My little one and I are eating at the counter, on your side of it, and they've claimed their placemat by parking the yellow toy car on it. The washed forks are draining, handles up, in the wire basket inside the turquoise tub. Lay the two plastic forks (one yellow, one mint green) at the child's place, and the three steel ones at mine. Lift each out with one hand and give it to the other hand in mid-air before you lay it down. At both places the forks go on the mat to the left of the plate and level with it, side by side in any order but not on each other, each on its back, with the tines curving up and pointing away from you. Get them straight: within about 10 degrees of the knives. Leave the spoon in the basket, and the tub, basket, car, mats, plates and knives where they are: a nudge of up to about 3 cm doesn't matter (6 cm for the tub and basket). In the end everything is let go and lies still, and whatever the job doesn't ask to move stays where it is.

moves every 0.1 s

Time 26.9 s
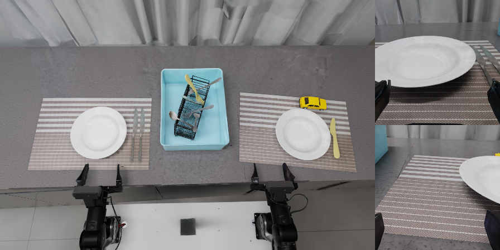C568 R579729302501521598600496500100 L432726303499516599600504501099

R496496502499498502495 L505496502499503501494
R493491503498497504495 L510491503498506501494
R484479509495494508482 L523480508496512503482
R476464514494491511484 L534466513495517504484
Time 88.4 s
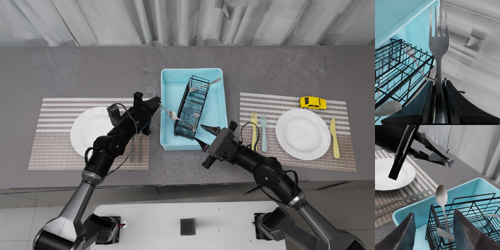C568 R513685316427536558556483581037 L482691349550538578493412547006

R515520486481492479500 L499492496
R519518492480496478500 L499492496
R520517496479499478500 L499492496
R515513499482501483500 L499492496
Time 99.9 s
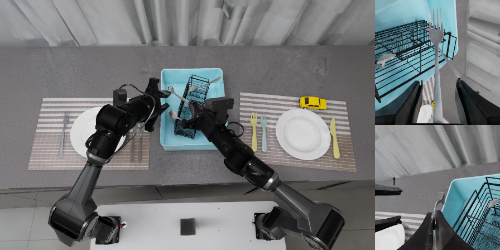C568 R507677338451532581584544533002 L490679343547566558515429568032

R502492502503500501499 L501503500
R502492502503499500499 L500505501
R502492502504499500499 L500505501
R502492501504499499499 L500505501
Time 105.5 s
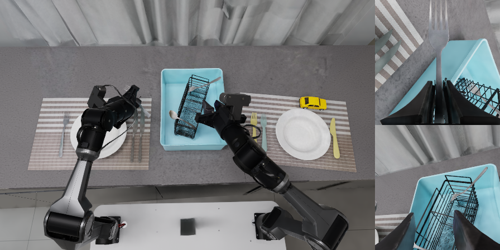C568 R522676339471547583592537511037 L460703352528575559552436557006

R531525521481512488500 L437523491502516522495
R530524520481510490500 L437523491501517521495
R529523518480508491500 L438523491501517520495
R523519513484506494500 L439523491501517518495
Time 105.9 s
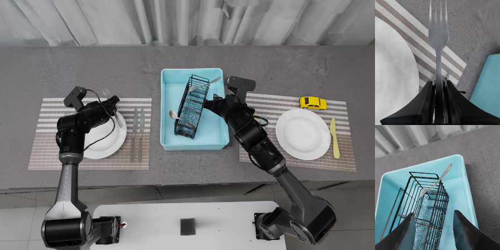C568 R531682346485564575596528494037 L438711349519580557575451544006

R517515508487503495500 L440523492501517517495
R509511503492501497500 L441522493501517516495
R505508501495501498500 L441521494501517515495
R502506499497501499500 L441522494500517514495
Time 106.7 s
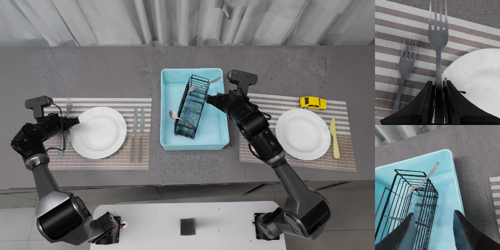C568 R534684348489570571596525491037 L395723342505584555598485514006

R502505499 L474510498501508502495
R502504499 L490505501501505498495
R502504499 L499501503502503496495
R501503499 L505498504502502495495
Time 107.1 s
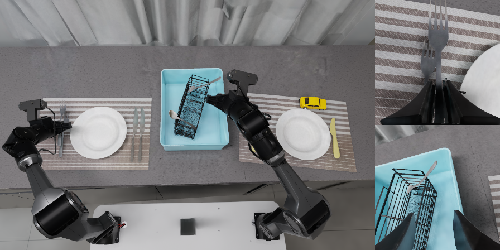C568 R534684348489571570596524490037 L389725341504584554599490509006

R501503499 L507498504502501494495
R501503499 L507498504501500494495
R501503499 L507499503501500494495
R500503499 L507499503501500494495
R501503499 L507498504501501495495
R501503499 L507498504501501495495
R500503499 L506499503501501495495
R500503499 L506498503501501495495
R501503499 L507498504501501494495
R501503499 L507499504501500494495
R500503499 L507499503501500494495
R500503499 L507499503501500494495
R501503499 L507499503501501494495
R499506508500501505500 L498496498503503497495
R498509517501502510500 L489493493504505499495
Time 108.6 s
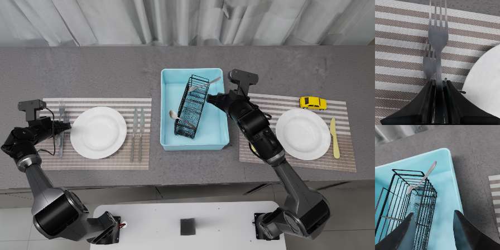C568 R535684349488570570596527490037 L388724341503583555599491508006

R496514532503504520505 L478499488505508503495
R494518544504507527505 L473506484506510505495
R493519548505509529500 L482519491505508502495
R493517547505509527500 L492531500504505499495
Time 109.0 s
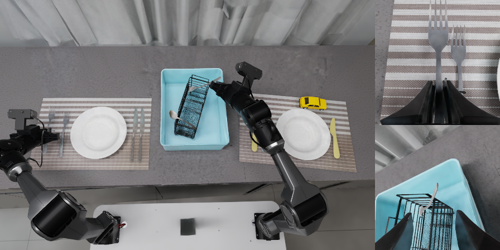C568 R534691363478563574585550483041 L378727335500582558600501499006

R492514537505506519500 L501532506503502495495
R491510529504503512500 L505528507503501494495
R491507521503501507491 L507518507503501494495
R492504518503501505491 L508512506503500494495
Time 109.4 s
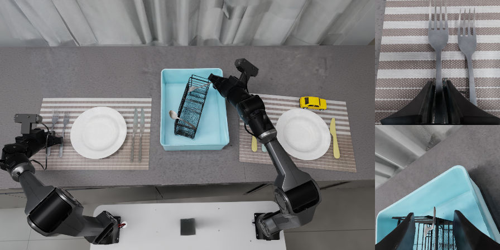C568 R532699372475561575580557480035 L377736336499581558600502498006

R493498514503501505488 L509506505503500493495
R494492510504501505491 L509504504502500493495
R496489506504500504484 L510503504502501493495
R497488504504500504488 L510503504502501493495
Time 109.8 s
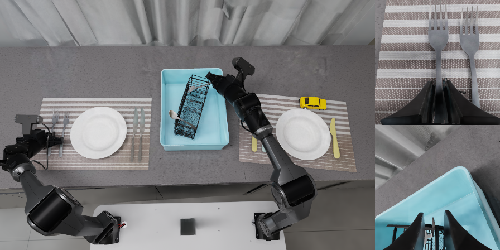C568 R531701376475561575579558480016 L377737336499581559600502499006

R498487503504500504483 L510502504502501493514
R498487503504500504487 L510501504502501492512
R497487503503500504500 L510500505502500492508
R497488503503500503500 L510500505502500492500
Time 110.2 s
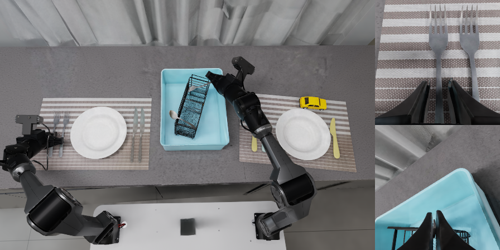C568 R531701376474560576579558480002 L377737336499581559600502498017

R498488501503500503500 L510496504502501492500
R499487499503500503499 L510493504502501493500
R501484498503500503499 L510485504503501493500
R502482497503501503499 L511478502503501493500
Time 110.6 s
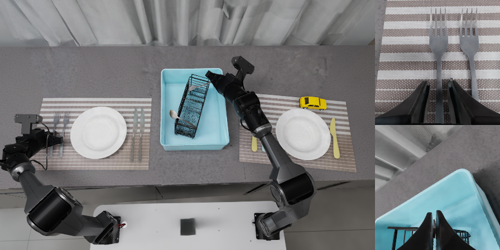C568 R530701377474560576579558480002 L377736336499581559600502498017

R506473494504501503499 L512472500502502493500
R510465491504501504499 L512469498502502493500
R513451488505501504499 L519470498501501492500
R513441486506500504499 L526472499501501491500
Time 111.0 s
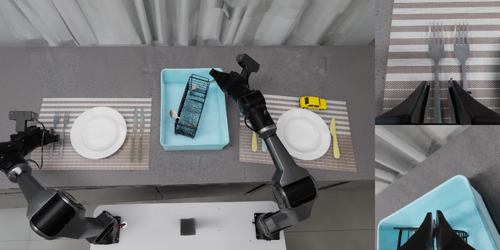C568 R534695375475560576578559480002 L378727335500581559600501499017

R511432484506500505499 L538476502501502489500
R510427483506499505499 L548479504501503488500
R509426481506498504499 L554481505501504488500
R508427479507497503499 L556482504500503487500
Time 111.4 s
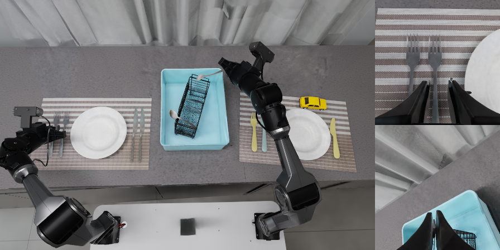C568 R537677373474556579577561482002 L387720336503580560600498498017

R502435476509494498499 L557485502499503487505
R496443474512491493499 L557487500498503486505
R489454472516487485499 L556488499498503486500
R483460470520484479499 L556489498497503486500
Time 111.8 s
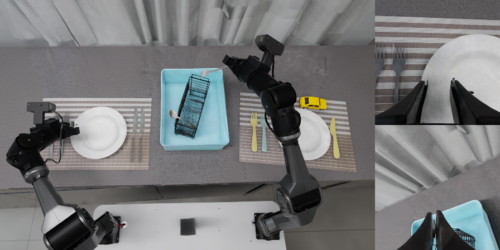C568 R538660366473550582585552497002 L404714337510580560599490496022

R481467470521482475499 L556489498497503486500
R480473472521482474499 L555489497496503486500
R481481476520482472499 L554488497496502486506
R482487478520482471499 L553487497496502487506
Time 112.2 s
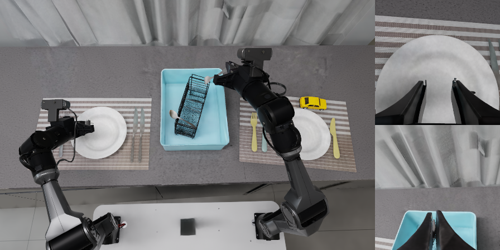C568 R532655357470543585595521523002 L419710336518580558598481495026

R482493479518482470499 L553485497497502487505
R482497480517483470499 L552484497497502487500
R482504482516483469499 L552483498496502487500
R482509483515482469499 L551483498495502487500
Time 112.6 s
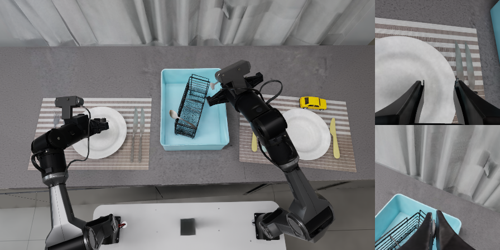C568 R527657350468541585588481543002 L434704336525579557596473495029

R482515484513482469499 L551483498495502488500
R481518484512482469499 L550483498495502488500
R481520484512481469499 L550483499495502488505
R481520484512481469499 L549483499495502488505
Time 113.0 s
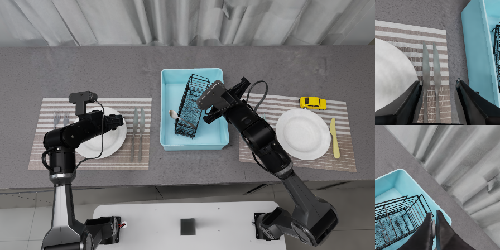C568 R522666345466545583564446555002 L448697335533577555593464494032

R481518483513480470499 L549483500495502488500
R482516482514480470499 L549485501495502488500
R482513482515479471499 L549486502494502488500
R482511482516479471499 L548487502494501488500
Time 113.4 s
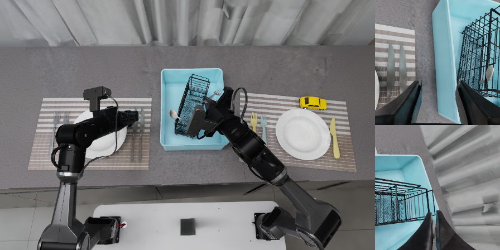C568 R518673340464546581531424557002 L461691335540574554590456493034

R482512482516478472499 L548486503494501489500
R482513482516478472499 L548486503494502489500
R482516481515478472499 L549486503494502489500
R482519481515478471499 L549487501495502489500
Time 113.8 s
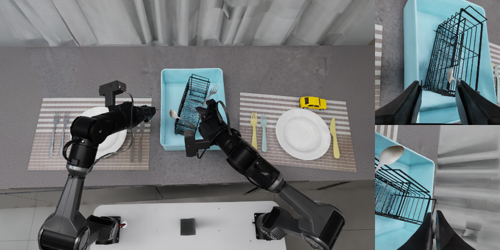C568 R512680333458546578485412544002 L477685336549571550584446495034

R482523480514478471499 L549487500495502490500
R483525480514477471499 L550487501495502490500
R484524480514478473499 L548486501495502490500
R485521481514478474499 L546487500496502490500
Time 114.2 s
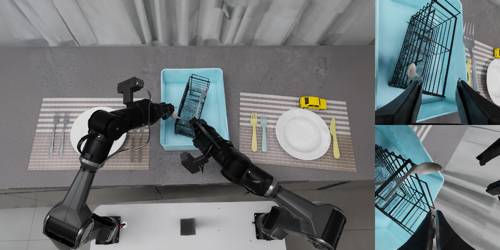C568 R508688327454549574449417523002 L492681335556569546579439496034

R488514485512483480499 L536490500497501492500
R491509488510487486499 L528492501498501493500
R496505493506493492499 L517494502499500495500
R498502496503496496499 L511496503499501496500
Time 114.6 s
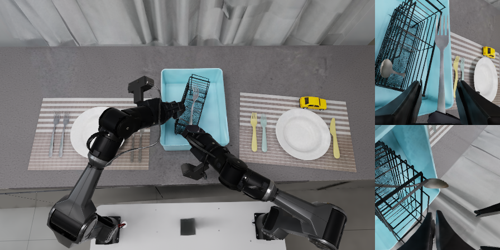C568 R505691324451549572435424508002 L499680335559567545576435497034

R500501498 L507497503
R500501498 L506497503
R500501498 L506497502
R500502498 L506496502
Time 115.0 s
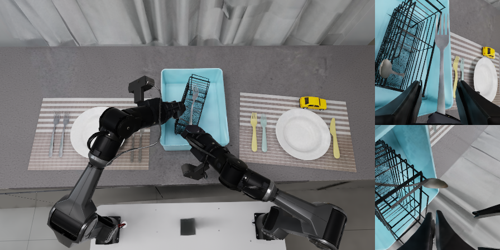C568 R505691324451549572434425506002 L499680335559567545576435497034

R500502498 L506496502
R500502498 L506496502
R500502498 L506497502
R500502498 L506497502
R499501499 L505497502
R499501499 L505497501
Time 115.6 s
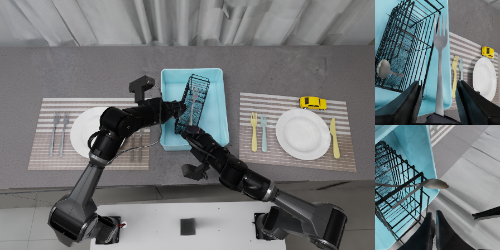C568 R505691323451549572434425506002 L500680335560567544575434497034

L505497501
L504497501
L504497501
L504497501
L505497501
L504497501
L504497501
L504497501
R501500501 L509502503
R501500502 L514507505501501499500
R501500503 L520515508
R501500504 L526523509501501500500
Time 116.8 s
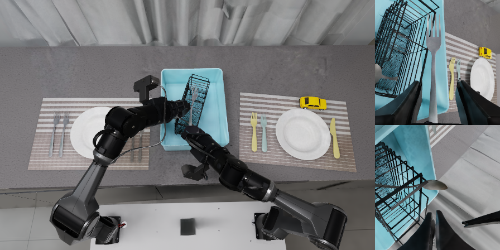C568 R505691323451549572434425505002 L504682337561565545575434496034

R501500505 L524526511
R501501505 L522524512
R500500505 L516517510
R500500505 L511511508
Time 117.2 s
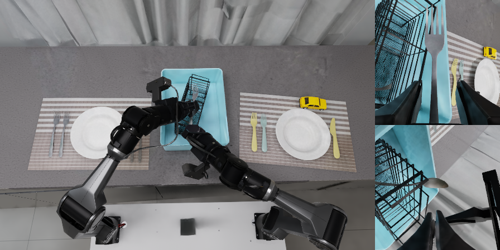C568 R505691324451549572434425505002 L511690340561566544575434496034

R500500504 L506505504501500500467
R499500503 L502502502501500500467
R499500503 L501500500501500500482
R497500502 L502498498501500499495
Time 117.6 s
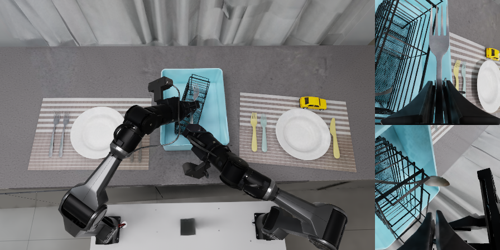C568 R506691325451549572434425506002 L511691342560567544576435496006

R497500502 L502498498501500499495
R497500501 L502498499501500499495
R497500501 L502497498
R497500501 L502497498
R497500501 L502497498
R497500501 L502498498
R497500501 L502497498
R497500501 L502497498
R498499501 L502497498
R498499501 L502497498
R498499501 L502497498
R498499501 L502497498
R498499501 L502497498
R498499501 L502497498
